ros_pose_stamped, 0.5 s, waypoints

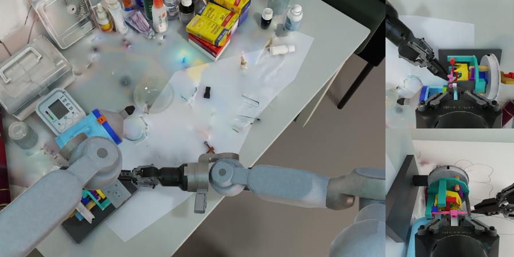R 491 9 132, 60 80 2, 0 -3 100, 13. L 495 32 180, 24 0 -97, -12 99 -3, 8. Camera 126 24 1280, 28 -21 -94, -59 -81 0
right_pose: {position: {x: 0.4906, y: 0.0092, z: 0.1316}, orientation: {x: 0.226, y: 0.663, z: 0.680, w: 0.219}}
right_gripper: {position: 0.0135}
left_pose: {position: {x: 0.4946, y: 0.0316, z: 0.1801}, orientation: {x: -0.062, y: 0.991, z: -0.008, w: 0.121}}
left_gripper: {position: 0.0076}

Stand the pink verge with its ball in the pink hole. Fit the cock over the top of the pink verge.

right_pose: {position: {x: 0.4909, y: 0.0092, z: 0.1316}, orientation: {x: 0.225, y: 0.662, z: 0.681, w: 0.218}}
right_gripper: {position: 0.0000}
left_pose: {position: {x: 0.4949, y: 0.0316, z: 0.1736}, orientation: {x: -0.062, y: 0.991, z: 0.012, w: 0.122}}
left_gripper: {position: 0.0000}
